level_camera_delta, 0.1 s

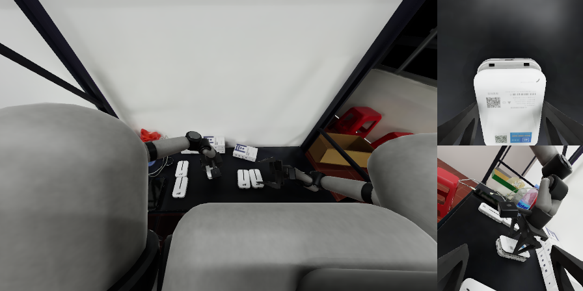R 171 452 283, -100 0 0, 0 -57 82, 79. L -36 571 379, 0 100 1, -96 0 -28, 62. Base. Camera 608, 0 72 70, 100 0 0

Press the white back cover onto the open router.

R500500500500500500501 L500503500500500501495
